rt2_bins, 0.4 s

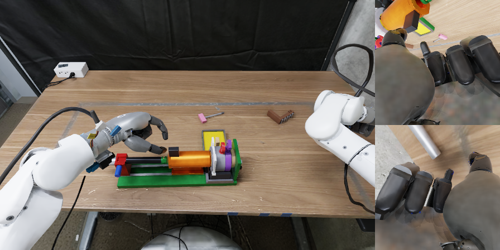R 525 -503 69, -22 -20 -95, -33 94 -12, 38, tips -59 -141 228, -56 -188 228, -27 -140 130, -8 -146 121, 9 -152 116. L 420 87 167, 1 -50 -87, 100 3 -1, 30, tips -60 151 218, -60 191 218, -28 152 127, -8 158 118, 9 162 111. Camera 64 4 642, 67 3 -74, 2 -100 -2

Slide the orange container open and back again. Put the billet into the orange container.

0 92 78 129 122 123 105 148 128 128 128 128 128 128 128 128 128 128 128 128 128 128 128 128 128 128 128 128 128 170 128 128 128 128 128 128 128 128 128 128 128 128 128 128 128
